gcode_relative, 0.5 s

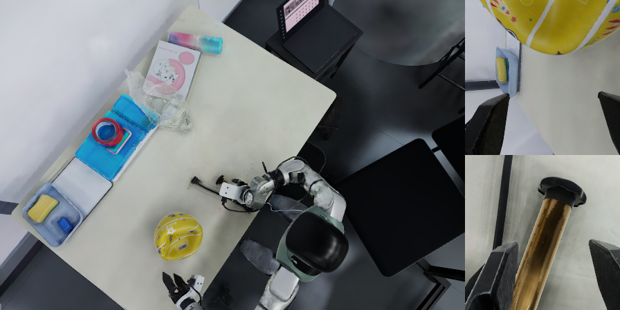R 299 -35 61, 59 -3 -81, 30 -92 26, 49. L 289 339 110, 89 -20 -41, -43 -9 -90, 61. Camera 194 104 1284, 14 -20 -97, -82 -58 0

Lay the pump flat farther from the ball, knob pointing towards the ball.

T1 G91 G1 X5.5 Y-1.4 Z-18.8 A-0.2 B-0.1 C0.4 S47.7
T2 G91 G1 X0.0 Y0.0 Z0.0 A0.0 B0.0 C0.0 S60.7
